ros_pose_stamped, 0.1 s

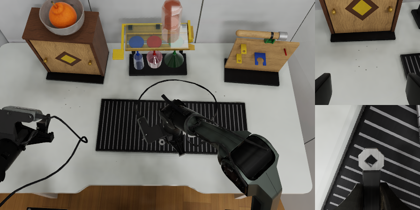R 276 -82 62, 0 -1 -100, 92 38 -1, 14. L 275 303 258, 81 -11 -57, -14 -99 -1, 69. Camera -2 -38 1001, 39 0 -92, 0 -100 0
right_pose: {position: {x: 0.2761, y: -0.0817, z: 0.0619}, orientation: {x: 0.556, y: 0.831, z: -0.004, w: 0.001}}
right_gripper: {position: 0.0144}
left_pose: {position: {x: 0.2753, y: 0.3028, z: 0.2584}, orientation: {x: 0.884, y: -0.062, z: 0.462, w: 0.028}}
left_gripper: {position: 0.0687}

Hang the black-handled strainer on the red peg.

right_pose: {position: {x: 0.2752, y: -0.0786, z: 0.0792}, orientation: {x: 0.551, y: 0.835, z: -0.003, w: -0.001}}
right_gripper: {position: 0.0000}
left_pose: {position: {x: 0.2752, y: 0.3030, z: 0.2583}, orientation: {x: 0.884, y: -0.063, z: 0.462, w: 0.027}}
left_gripper: {position: 0.0697}
